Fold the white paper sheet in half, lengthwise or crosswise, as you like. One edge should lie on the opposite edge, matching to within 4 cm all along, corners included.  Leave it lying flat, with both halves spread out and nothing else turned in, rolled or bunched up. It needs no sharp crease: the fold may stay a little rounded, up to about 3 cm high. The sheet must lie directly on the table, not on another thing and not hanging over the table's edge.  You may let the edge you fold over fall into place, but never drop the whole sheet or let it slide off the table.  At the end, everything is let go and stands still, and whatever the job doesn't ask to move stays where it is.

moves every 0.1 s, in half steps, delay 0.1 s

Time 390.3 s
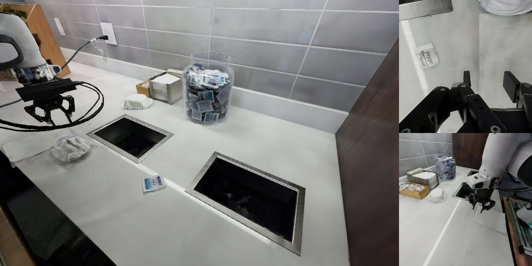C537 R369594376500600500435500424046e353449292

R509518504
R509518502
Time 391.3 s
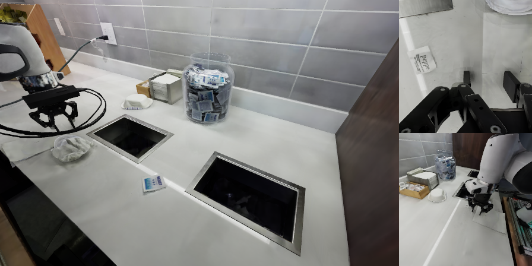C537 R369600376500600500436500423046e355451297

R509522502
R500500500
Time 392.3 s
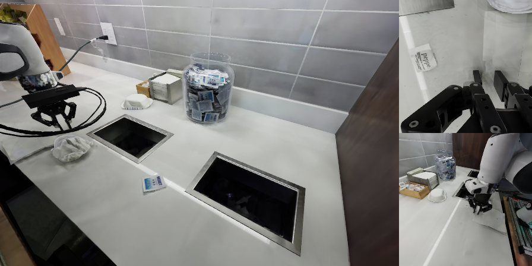C537 R369599377500600501437500423014e355450297

R501500496500500500487
R501502496498500500491
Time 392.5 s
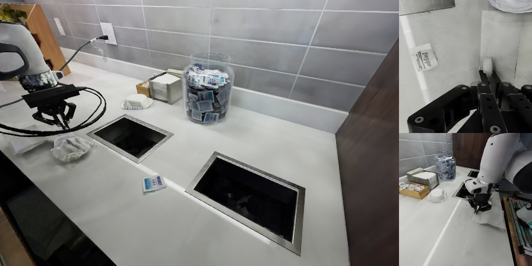C537 R369599377500600501437501423009e355450297

R501502496498500500491
R501502496498500500491
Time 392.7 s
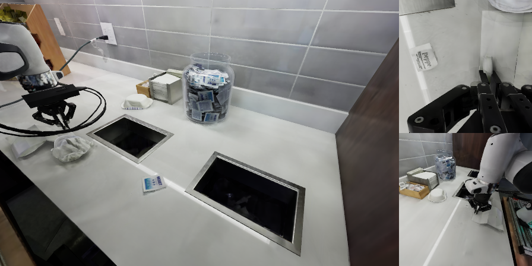C537 R369599377500600501437501423009e355450297

R501502496
R501502496
R501502496
R501500496
R501500496
R501500496
R501500496
R501500496
R501500496
hold
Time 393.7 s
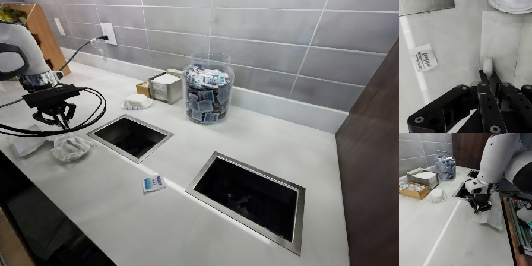C537 R369599377500600500437500423009e355450297

hold
hold
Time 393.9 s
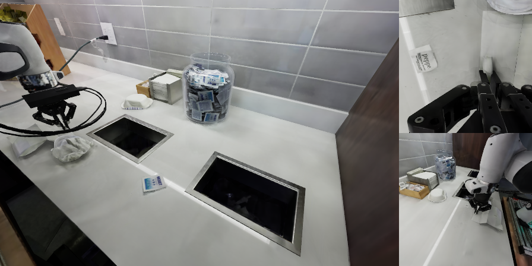C537 R369599376500600500436500423009e355450297

hold
hold
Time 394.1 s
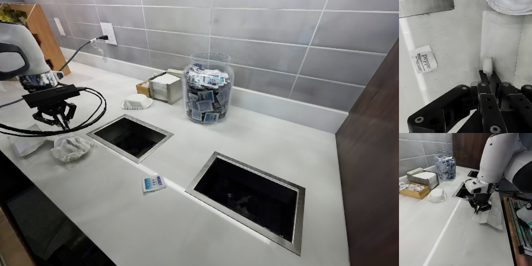C537 R369599376500600500437500423009e355450297

hold
R501496504
R502492510
R505490521
R508488531
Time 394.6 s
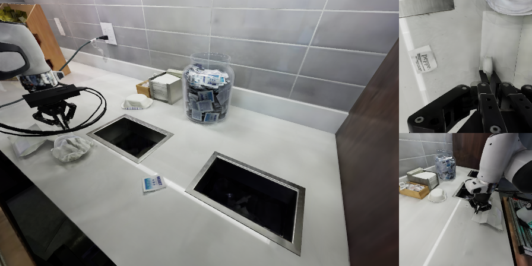C537 R369599376500600499437499423009e355450297

R508488531
R506494533
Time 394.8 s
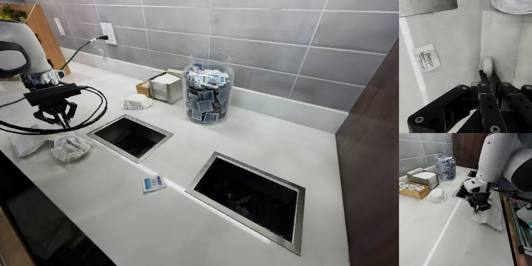C537 R369598378500600499437499423009e355451297

R508498531
R508500531
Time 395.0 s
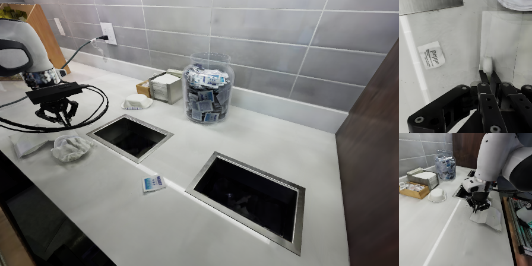C537 R370598380499600499437499423009e355451298

R507500529
R507504529
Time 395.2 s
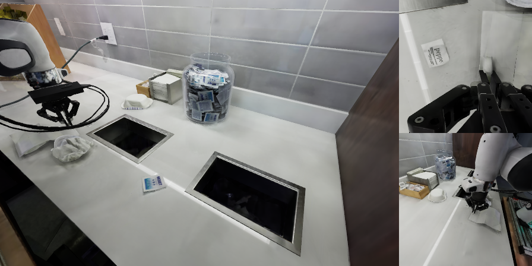C537 R370598381499600499437499423009e356451300

R507506529
R506504525
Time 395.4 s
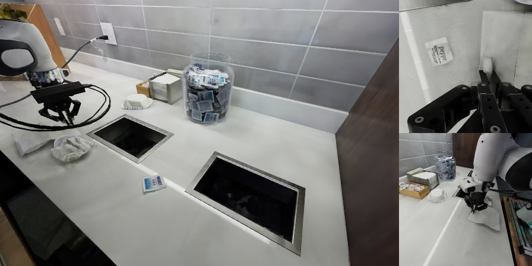C537 R370598382499600499437499423009e356452301

R505502519
R504500516
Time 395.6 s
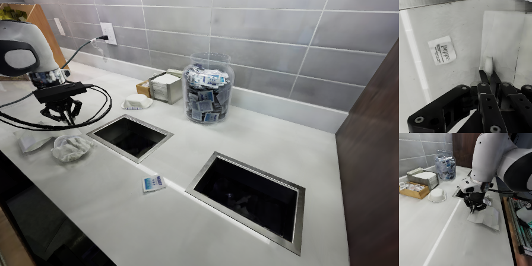C537 R371599383499600499437499422009e357452302

R503500514
R503498514
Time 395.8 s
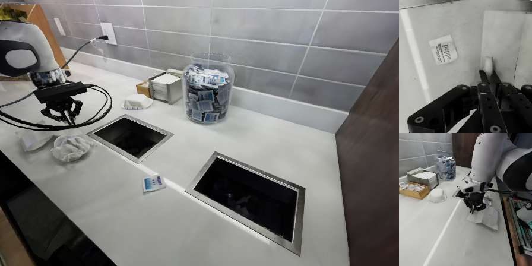C537 R371599383499600499437499422009e357452302

R503498512
R503498512
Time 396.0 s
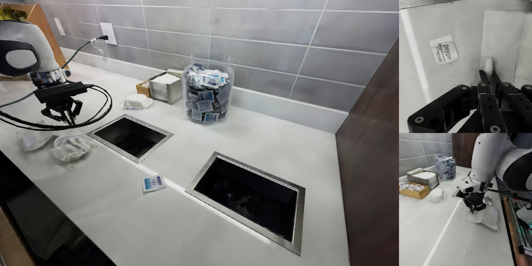C537 R371599383499600499437499422009e357452302

R503498512
R503500512
R503500512
R502500510
R502500510
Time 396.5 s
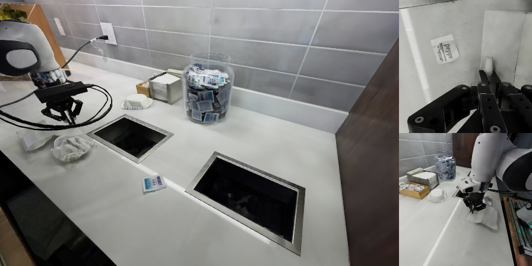C537 R371599384499600499437499422009e357452302

R502500510
R502500508
R502500508
R502498508
R502498508
R502500508
R502500508
R502500508
R502500508
R502498508
R502500508
R501500506
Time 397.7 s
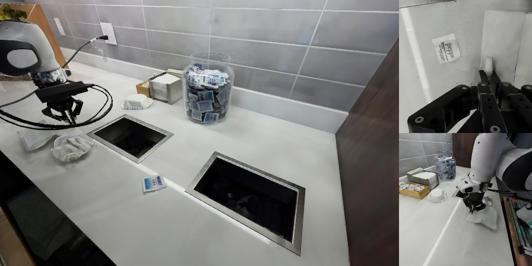C537 R371599384499600499437499422009e357452302

R501500504
R501500504
R501500504
R501500504502504500514
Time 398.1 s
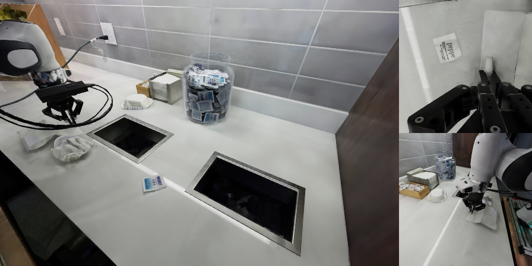C537 R371599384499600499438499422009e357452303

R501500504502504500514
R501500504502502500513
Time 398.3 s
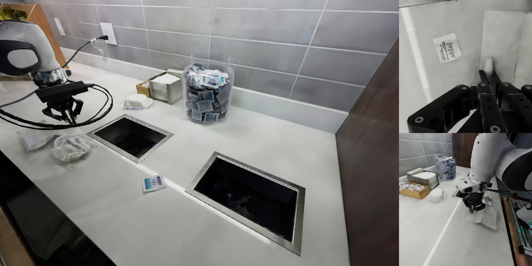C537 R371599384499600499437499422018e357452303

hold
hold
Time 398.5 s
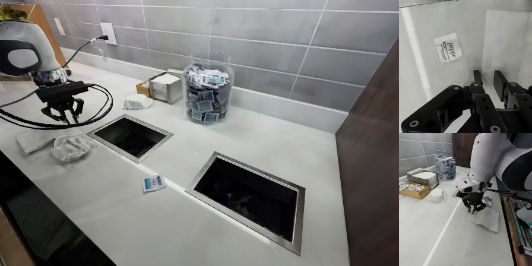C537 R371599384499600499437499422023e357452303

hold
hold
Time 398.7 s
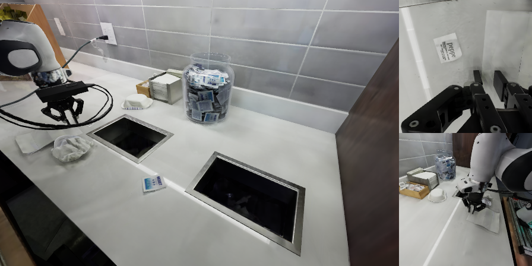C537 R371599384499600499437499422023e357452303

hold
hold
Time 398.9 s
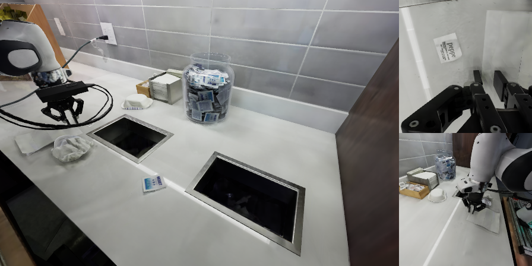C537 R371599384499600499437499422023e357452303

hold
hold
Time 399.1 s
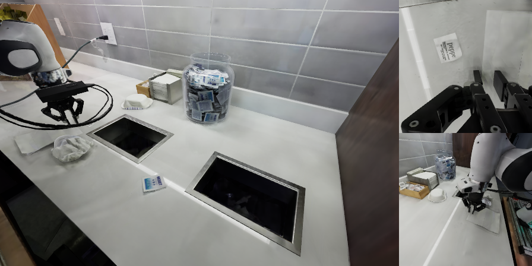C537 R371599384499600499437499422023e357452303

R500488500502502500510
R500476500502502500510
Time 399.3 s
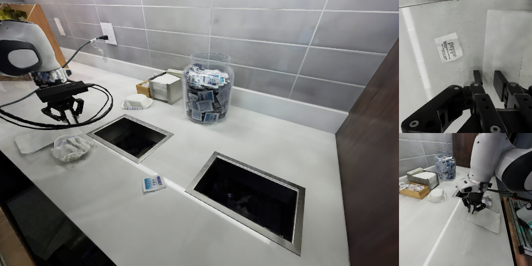C537 R371599385500600500437500423024e357452303

R499444496500500500525
R499412494500500500518
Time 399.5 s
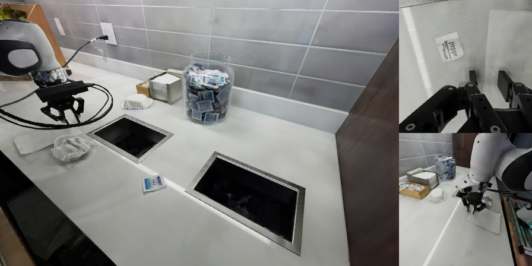C537 R371598385500600500436500423034e357452302

R492378485500500500535
R488354476498500500526
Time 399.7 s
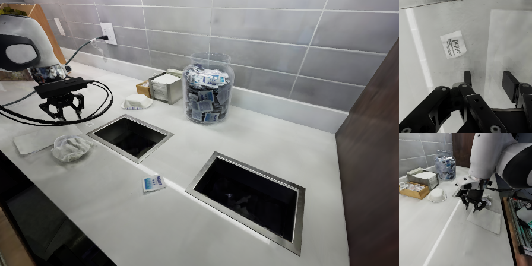C537 R372592386501600501436501423053e355451298

R480358468499500502535
R472372464499500504526
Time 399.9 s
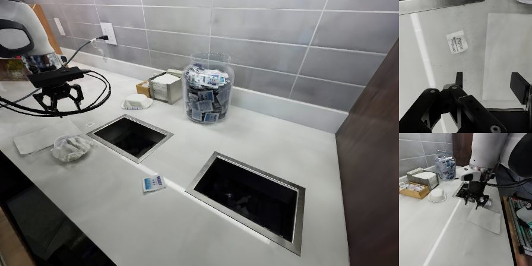C537 R373585386502600501436502423067e353449292

R471414468500498506517
R473450474500498506508
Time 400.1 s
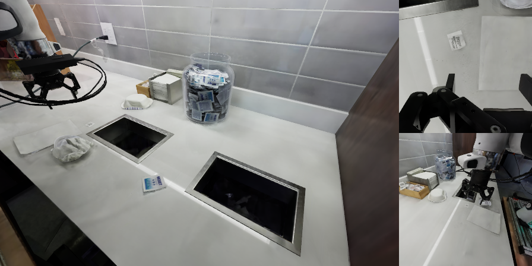C537 R372576385503600501435502424085e351448285

R476480477498496507500
R476496479496496507500
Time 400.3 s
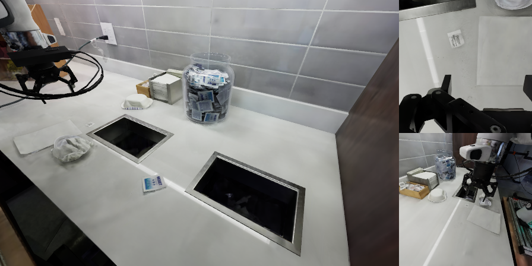C537 R372572384503600502435503424088e349448281

R476500479496496507500
R477498483498496507500
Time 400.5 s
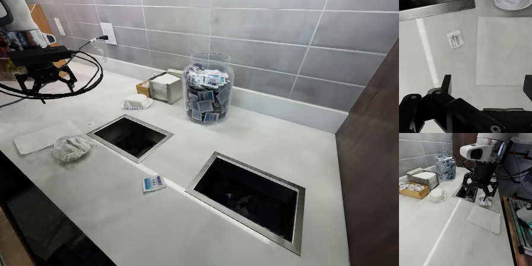C537 R372572384503600501435503424088e349448281

R477496483498496507500
R478496485498496507500
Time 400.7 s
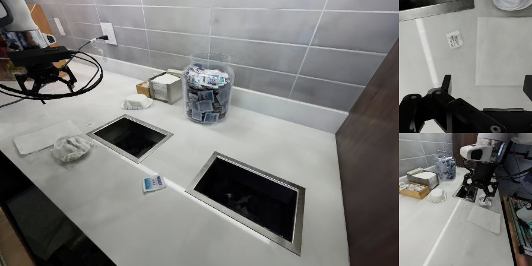C537 R372572383503600501435503424088e349448281

R478496485498496507500
R478496485498496507500
R478496485498496507500
R478496485498496507500
R482494486498498507500
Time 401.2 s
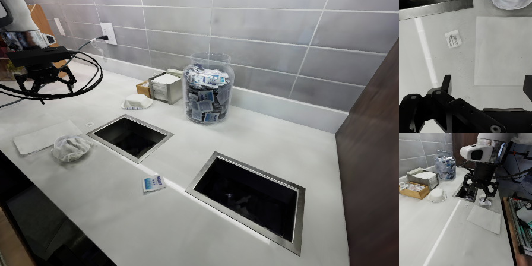C537 R371572383502600501436502423088e349448281

R487494489
R494494491
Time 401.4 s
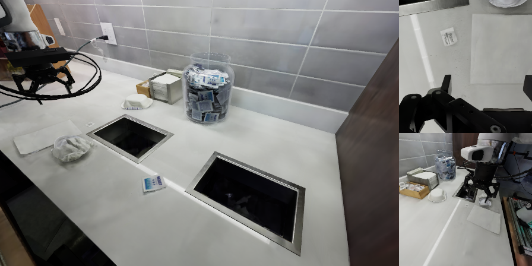C537 R370572382500600500436500423088e349448281

R497494495
R499496494
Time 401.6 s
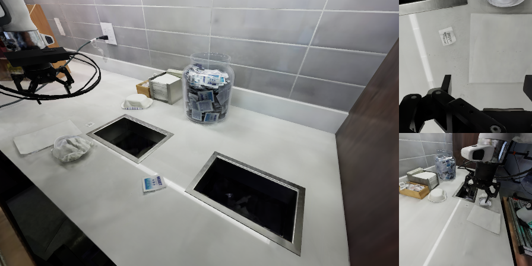C537 R369572382500600500436500423088e349448280

R499496494
R499496496
R499496496
R499496496
R499496496
R499496496
R499496496
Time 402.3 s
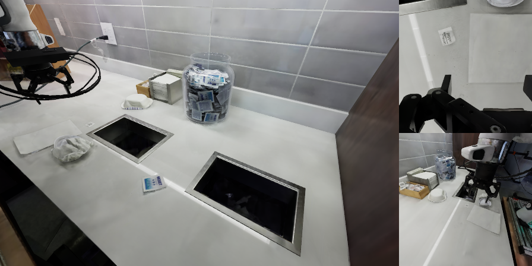C537 R369572382500600500436500423088e349448280

R499498496
hold
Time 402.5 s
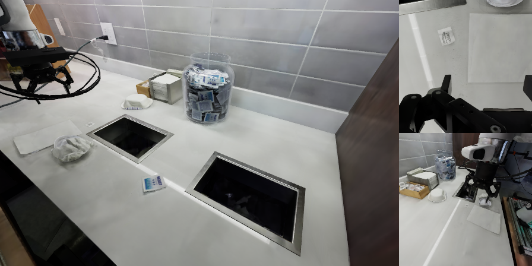C537 R369571382500600500436500423088e349448280

hold
hold
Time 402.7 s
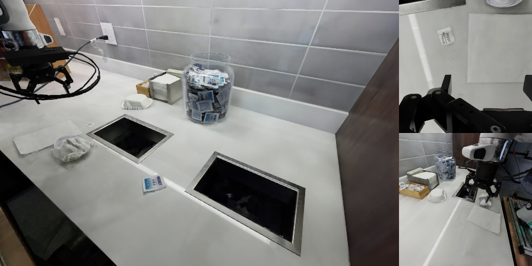C537 R369571381500600500436500423088e349448280

hold
hold
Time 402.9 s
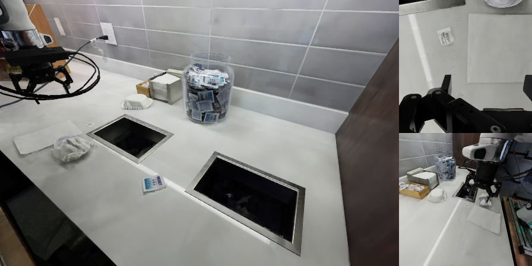C537 R369571381500600500436500423088e348448279

hold
hold
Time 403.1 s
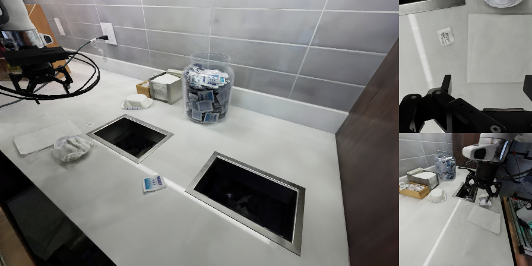C537 R369571381500600500436500423088e348448279

hold
hold
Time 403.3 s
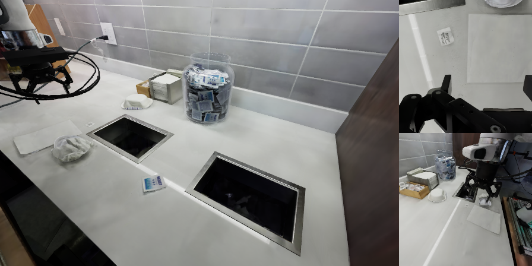C537 R369571381500600500436500423088e348448279

hold
hold
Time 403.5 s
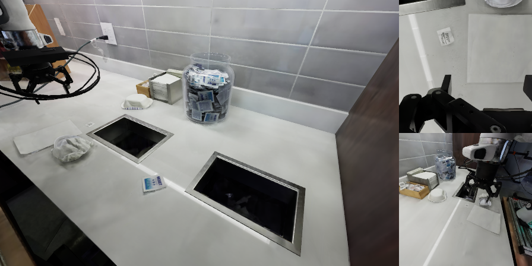C537 R369571381500600500436500423088e348448279

hold
hold
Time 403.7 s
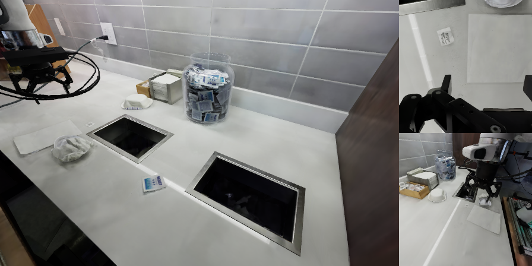C537 R369571381500600500436500423088e348448279

hold
hold
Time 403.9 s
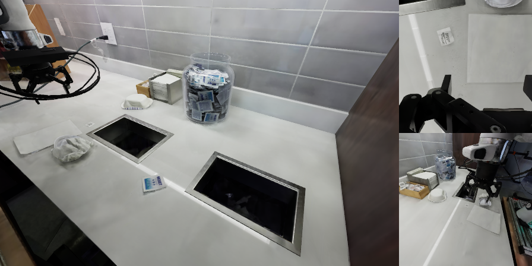C537 R369571381500600500436500423088e348448279

done
